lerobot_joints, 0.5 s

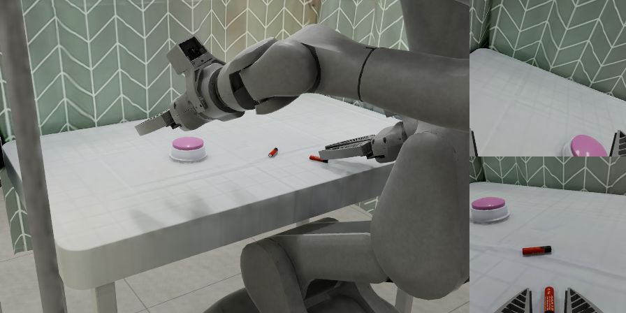R joints -142 -7 0 -135 -5 7 18, 286 -108 30, 84 39 -37, 42 -91 0, 29. L joints 141 -17 -9 -167 -17 32 -12, 351 248 159, 92 -3 -39, 11 -94 32, 119. Camera -476 648 427, 78 -52 -36, -55 -83 1
{"right_j1.pos": -141.8, "right_j2.pos": -6.7, "right_j3.pos": 0.5, "right_j4.pos": -134.8, "right_j5.pos": -4.5, "right_j6.pos": 6.8, "right_j7.pos": 17.8, "right_grip.pos": 24, "left_j1.pos": 141.5, "left_j2.pos": -17.2, "left_j3.pos": -9.1, "left_j4.pos": -167.0, "left_j5.pos": -16.9, "left_j6.pos": 32.1, "left_j7.pos": -11.9, "left_grip.pos": 99}

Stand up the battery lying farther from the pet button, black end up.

{"right_j1.pos": -140.6, "right_j2.pos": -6.7, "right_j3.pos": 0.3, "right_j4.pos": -132.8, "right_j5.pos": -4.6, "right_j6.pos": 7.5, "right_j7.pos": 17.6, "right_grip.pos": 25, "left_j1.pos": 141.5, "left_j2.pos": -17.2, "left_j3.pos": -9.1, "left_j4.pos": -167.0, "left_j5.pos": -16.9, "left_j6.pos": 32.1, "left_j7.pos": -11.9, "left_grip.pos": 99}
